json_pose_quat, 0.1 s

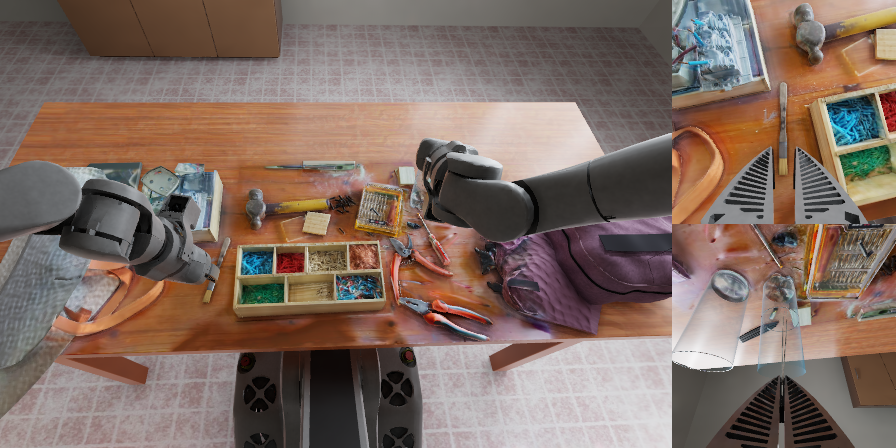R 713 -232 175, 77 -20 -60, 26 97 1, 2. L 486 252 57, 21 -3 -98, -18 -98 -1, 27. Camera 188 22 742, 52 -5 -85, -4 -100 3
{"right": {"position": [0.713, -0.232, 0.175], "rotation": [0.444, 0.117, 0.887, -0.055], "gripper": 0.002}, "left": {"position": [0.486, 0.252, 0.057], "rotation": [0.007, 0.990, -0.093, 0.105], "gripper": 0.027}}

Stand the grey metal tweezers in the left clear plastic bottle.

{"right": {"position": [0.711, -0.233, 0.167], "rotation": [0.442, 0.117, 0.888, -0.056], "gripper": 0.000}, "left": {"position": [0.485, 0.252, 0.057], "gripper": 0.026}}
